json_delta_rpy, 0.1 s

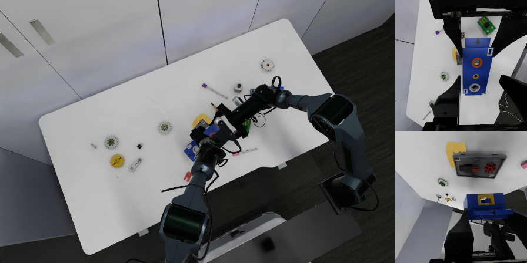R 358 -29 153, -4 71 -70, -92 -30 -26, 70. L 331 32 178, 31 -19 -93, -92 -29 -25, 82. Camera 132 192 1229, 23 -13 -96, -43 -90 2

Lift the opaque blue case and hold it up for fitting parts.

{"right": {"grip": 0.54}, "left": {"position": {"x": -0.4, "y": 0.5, "z": -0.3}, "grip": 0.80}}
